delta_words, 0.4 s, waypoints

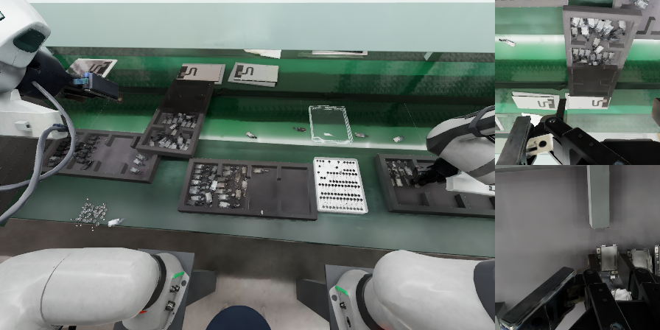R 605 684 285, -4 100 1, -99 -4 12, 27. L -330 303 334, 5 86 51, -100 2 8, 88. Camera 704, -3 88 47, 100 3 0

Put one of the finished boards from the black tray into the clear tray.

R right 2 down 4 near 4 tipaway 0 close 3
